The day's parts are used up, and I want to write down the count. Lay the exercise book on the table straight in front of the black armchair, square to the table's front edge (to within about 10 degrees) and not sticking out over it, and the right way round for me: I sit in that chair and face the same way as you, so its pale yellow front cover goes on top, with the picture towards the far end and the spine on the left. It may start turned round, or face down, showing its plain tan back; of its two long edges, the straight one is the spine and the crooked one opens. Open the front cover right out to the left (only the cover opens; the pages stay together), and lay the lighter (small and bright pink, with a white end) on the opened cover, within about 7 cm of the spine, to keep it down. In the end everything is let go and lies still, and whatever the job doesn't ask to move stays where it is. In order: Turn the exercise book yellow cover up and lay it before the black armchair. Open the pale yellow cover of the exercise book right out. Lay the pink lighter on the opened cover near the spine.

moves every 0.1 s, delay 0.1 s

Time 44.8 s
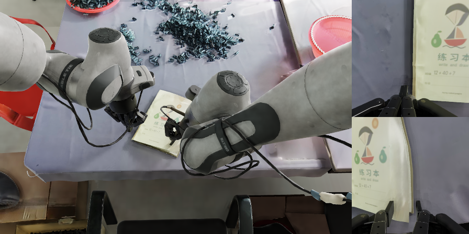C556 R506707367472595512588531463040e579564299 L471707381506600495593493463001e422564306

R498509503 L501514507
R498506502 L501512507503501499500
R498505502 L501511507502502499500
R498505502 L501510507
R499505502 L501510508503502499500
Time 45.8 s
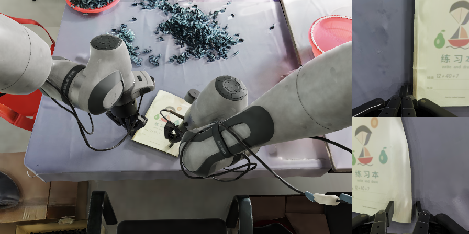C556 R506710368471595512588531463040e578567301 L471712381506600495593493463001e423566308

R499504501 L500506507
R499504501 L501505507
R500504501 L501505507
R500504501 L501505507
R500504501 L500505505
R500504500 L500504503
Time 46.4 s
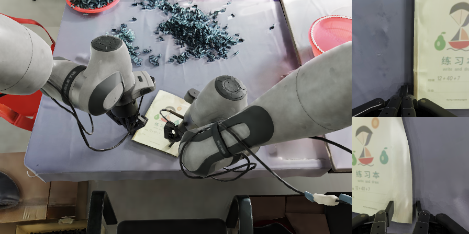C556 R506710368471595512588531463040e578567301 L471712382506600497592493462001e423567309

R500500500 L500500500500500500500
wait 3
R501502500 L500498500
R501504500 L501496501
R501503500 L503496500
R501503500 L505497498
R501503500 L507498496
R501503500 L509498495
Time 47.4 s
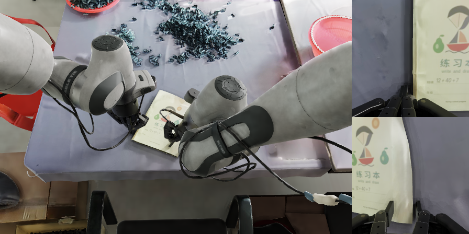C556 R506710368471595512588531463040e578567301 L472712382506600498592493461001e424567309

R501503500 L508499495
R501503500 L506500495
R501503500 L503502496
R501503500 L500503497
R501503500 L499504497
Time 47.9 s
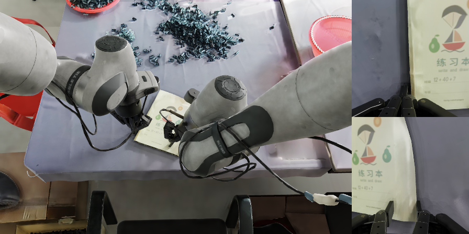C556 R506710368471595512588531463040e578567301 L474712382506600498592493460001e424567308

R501503500 L499505497
R501503500 L499505497
R501503500 L500504498
R501502500 L501502498
R501501500 L501502498
R500499500 L501502498
R500498501 L501502498
R498497501 L501502498
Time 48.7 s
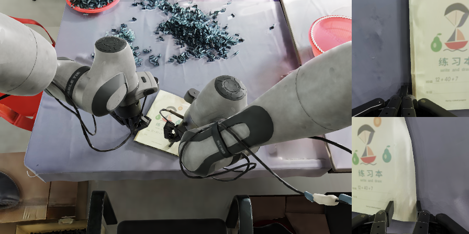C556 R506710368471595512588531463040e578567301 L474712382506600497592493461001e424567309

R496496502 L501502498
R495494503 L501502498
R494492503 L501502498
R493486503500499502500 L501502498
R493480503 L501502498
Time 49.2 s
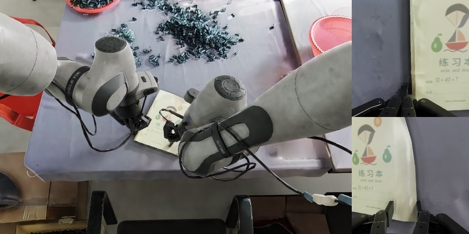C556 R506710368472595512588531464040e578567301 L474712382506600497592493462001e424567309

R491472504502500507500 L501502498
R489464504503500510500 L501502498
R486454506506500516500 L501502498
R483447507509500521500 L502502497
R500500500500500500500 L500500500500500500500
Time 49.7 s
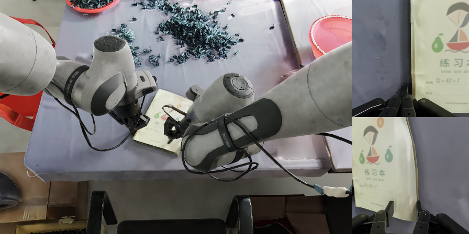C556 R504704369461591514584541465040e583567302 L472712383505600498593494463000e424567309

R500500500500500500500 L500500500
R499508497499500497500
R495503495
R497496498
R498488500499502499500 L500501500
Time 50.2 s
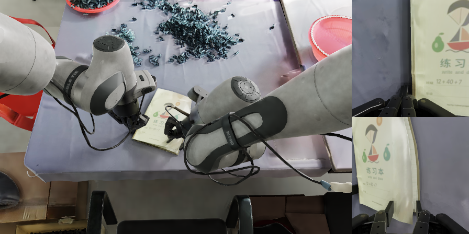C556 R503706369461591514585542467040e585567304 L472712383505600498593494463001e424567309

R498482501499502498500 L500502500
R494474500499502500500 L500502500
R492466497499503502500 L500502500
R490458498502503508500 L500502500
R486452499504502514500 L500502500
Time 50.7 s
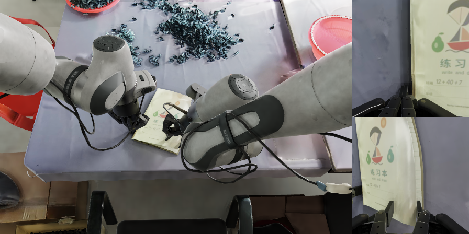C556 R502703370460590516584543466040e585567303 L472712383505600498593494463000e424567309

R480448502504501513500 L501502499
R478450506503500508500 L501502499
R474456508501500501500 L499500500
R469459508499500497500 L497498501
R465462508496501493500 L488490504
